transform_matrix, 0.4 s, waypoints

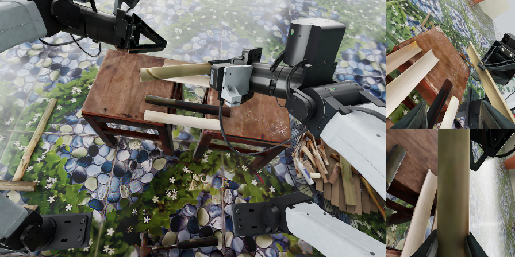R 314 -129 377, 55 73 -40, 60 -1 80, 23. L 377 -8 388, -7 -95 -30, -61 -19 77, 45. Camera 29 -47 714, 39 -8 -92, -6 -100 6
right matrix: -0.586 0.598 0.546 0.314 0.678 -0.007 0.735 -0.129 0.444 0.801 -0.402 0.377; gripper: 0.023
left matrix: 0.789 -0.610 -0.070 0.377 -0.235 -0.194 -0.953 -0.008 0.568 0.768 -0.296 0.388; gripper: 0.045

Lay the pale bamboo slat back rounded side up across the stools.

right matrix: -0.242 0.870 0.430 0.319 0.780 -0.089 0.619 -0.129 0.577 0.486 -0.657 0.337; gripper: 0.012
left matrix: 0.573 -0.817 -0.059 0.399 -0.407 -0.222 -0.886 0.012 0.711 0.532 -0.460 0.367; gripper: 0.046
